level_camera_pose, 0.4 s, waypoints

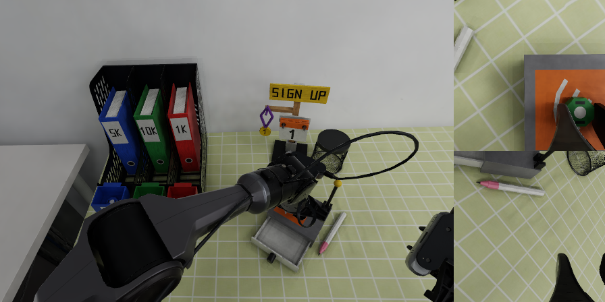R 305 429 171, -4 76 64, 59 -51 63, 32. L 134 540 305, 22 93 29, 80 0 -61, 23. Camera 591, -3 74 67, 100 5 0
R576607293496576564559449563032 L533635326522593529580500439023

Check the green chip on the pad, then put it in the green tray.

R576607293496576564559449563031 L531627327520594528581501441016
